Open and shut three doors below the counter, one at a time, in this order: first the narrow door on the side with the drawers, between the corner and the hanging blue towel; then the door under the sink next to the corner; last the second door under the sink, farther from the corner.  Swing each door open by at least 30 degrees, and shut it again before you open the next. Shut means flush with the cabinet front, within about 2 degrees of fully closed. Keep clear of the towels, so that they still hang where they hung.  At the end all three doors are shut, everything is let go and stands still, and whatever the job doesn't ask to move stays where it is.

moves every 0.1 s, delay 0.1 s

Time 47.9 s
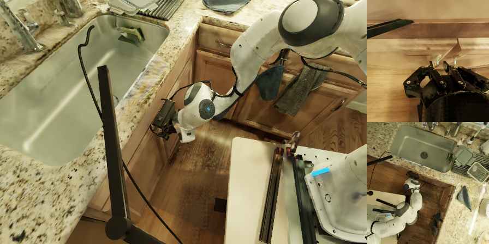C557 R472704367447582521538501592039e578570365

R513498484
R522492481
R530485480
R540473479
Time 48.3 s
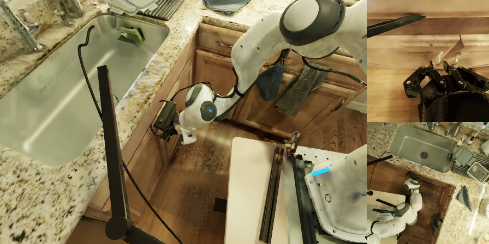C557 R473704365447582520538502593039e580569366

R547462478
R549446478502499497500
R549435478502499497500
R540447483503499497500e525436499
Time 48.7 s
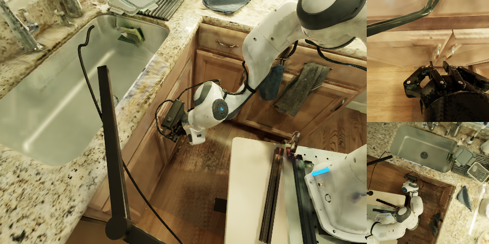C557 R482696361446582519538504593039e588562369

R531464487503499496500e516452497
R524481490503500496500
R518493491502500496500
R513497491502500496500
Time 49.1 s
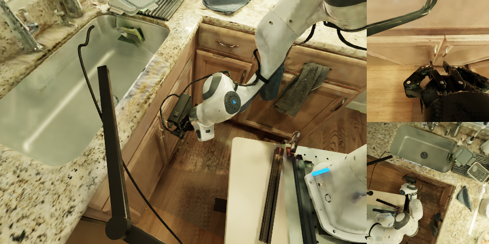C557 R488685359446582519537502593039e594551369

R511497492501500497500
R509497494501500497500
R506496498
R504497501
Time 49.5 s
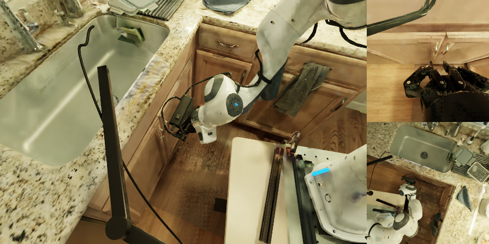C557 R490685357447583520537502593039e594549369

R501498501
R500501501
R499503500
R499504499
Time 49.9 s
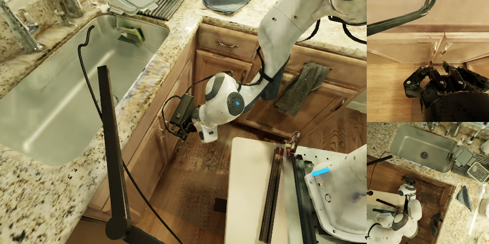C557 R491683357448583521537500593039e594547369

R499504499
R499503499
R498503500
R498502500
R498502501
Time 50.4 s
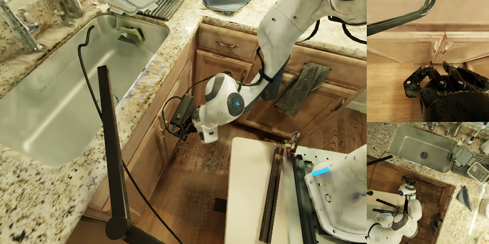C557 R491684357448583521537500593039e594547369

R498501501
R498501501
R498501500
R498501500
R499502499
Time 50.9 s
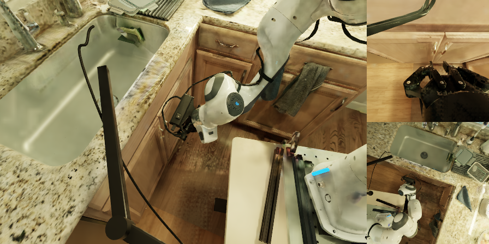C557 R491684357448583521537500593039e594547368

R499502499
R500502499
hold
hold
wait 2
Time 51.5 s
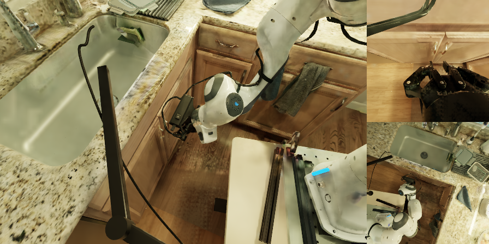C557 R491685357448583521537500593039e593548369

hold
hold
hold
hold
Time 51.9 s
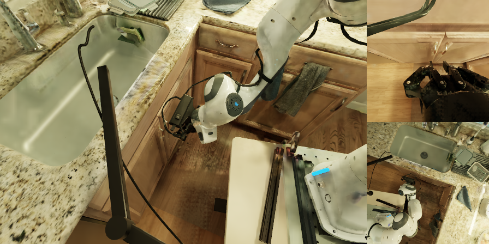C557 R491685357448583521537500593039e593548369

hold
hold
hold
hold
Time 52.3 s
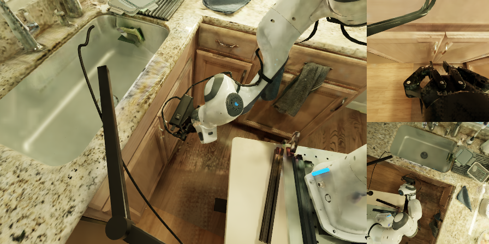C557 R491685357448583521537500593039e593548369

hold
hold
hold
hold
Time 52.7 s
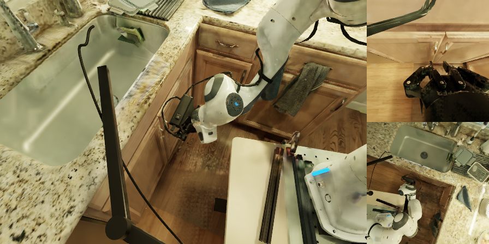C557 R491685357448583520537500593039e593548369

done
